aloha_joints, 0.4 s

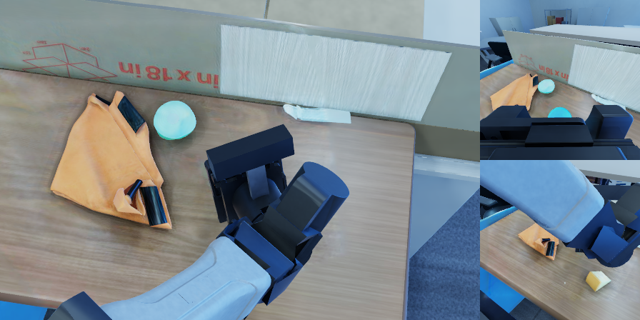R joints -33 90 43 0 -54 -40, 352 -82 60, 78 46 -43, 51 -86 -1, 40. Camera 43 -140 823, 40 7 -91, 17 -99 0
[-0.571, 1.562, 0.754, -0.007, -0.944, -0.701, 0.54]

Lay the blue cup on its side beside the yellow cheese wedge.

[-0.573, 1.545, 0.746, -0.005, -0.945, -0.701, 0.47]
